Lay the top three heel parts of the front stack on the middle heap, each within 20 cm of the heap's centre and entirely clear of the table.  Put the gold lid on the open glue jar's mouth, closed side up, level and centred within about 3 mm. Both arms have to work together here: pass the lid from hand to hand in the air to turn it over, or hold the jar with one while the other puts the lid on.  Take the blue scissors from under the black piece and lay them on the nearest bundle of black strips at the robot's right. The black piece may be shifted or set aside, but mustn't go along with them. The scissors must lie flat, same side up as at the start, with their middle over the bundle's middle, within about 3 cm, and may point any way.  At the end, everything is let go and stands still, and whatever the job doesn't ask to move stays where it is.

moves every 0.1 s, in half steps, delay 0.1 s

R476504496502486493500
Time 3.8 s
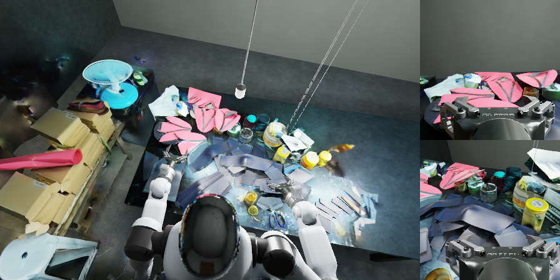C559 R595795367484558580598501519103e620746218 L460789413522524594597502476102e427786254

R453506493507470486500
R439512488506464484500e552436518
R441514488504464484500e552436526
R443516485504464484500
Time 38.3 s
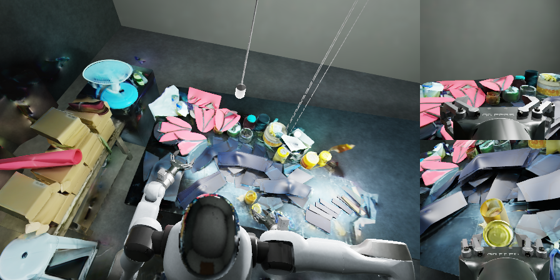C559 R571814327475568569595530506066e645694256 L476787401553516583585496447102e412780250

R489470507506502533490 L545500464504526493500
R501472512507504535490 L546502460504530493495
R501476512507502535490 L547504457502530491495
R496474517509502537490 L546502460504530493494
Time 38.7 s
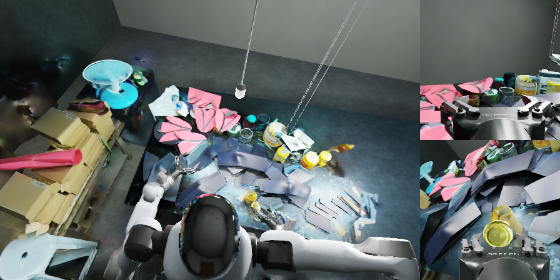C559 R568808328460558571585552506066e644689256 L485787394568510572573493432100e409778251

R497476519509504537490 L548502459504530493500
R493476520507504537490 L548502461504530493500
R493476520507502537490 L548502461504530491500
R491476521507502537490 L548502461504530491500
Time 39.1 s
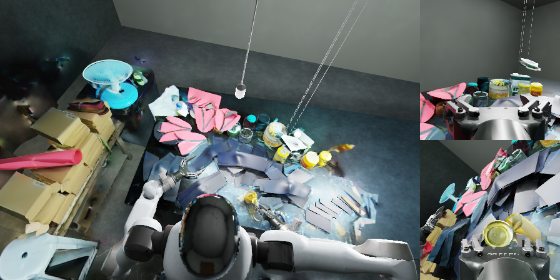C559 R566801332447540575567573508066e644693255 L495786385583503556556492417096e405778256

R491476521507504537490 L546504460504528493500
R489476521507504537490 L548502459504528493500
R489476521507502537490 L548500459504530493500
R491476523508502539490 L548500461504530491495
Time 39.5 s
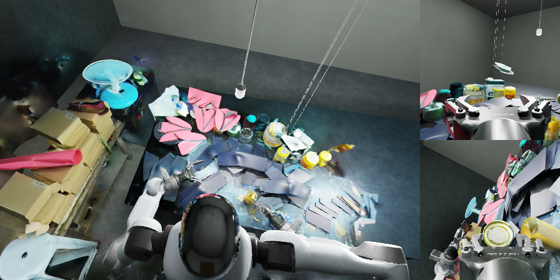C559 R563796336440521577545589511066e645703254 L505785376593496537536492407096e405779263

R492474525510504539490 L546502462504530491495
R489474523509504537490 L548502461504530493495
R487474522508504539490 L549500463504530493500
R489472523508504539490 L547498464504530491500
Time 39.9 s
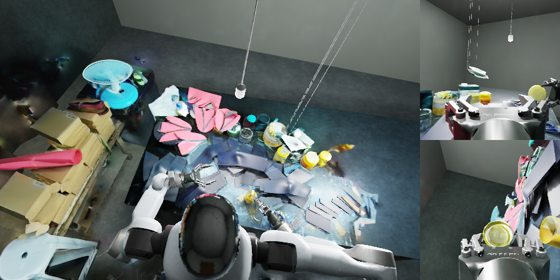C559 R561790340439499579518597515066e644715252 L515785367598490515514494401091e408781273

R489474523508502539490 L545500466504530491500
R490472525508502539490 L550500467502528493500
R490472525508504539490 L554496468502526493500
R489474521509504537490 L558494467504524493500e519500559
